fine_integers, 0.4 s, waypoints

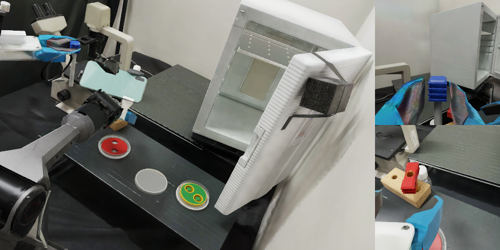R 393 -161 238, 78 26 -57, 32 -95 0, 84. L 382 2 390, 79 -60 11, -60 -80 0, 24. Camera -268 -525 775, 81 18 -56, 39 -87 29
39314,-16077,23841,-26209,-4281,-13761,8427,38248,200,38967,17387,-5838,19364,2387

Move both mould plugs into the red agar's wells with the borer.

40253,-14892,23997,-25645,-4581,-14214,7003,38225,195,38990,17381,-5836,19368,1892
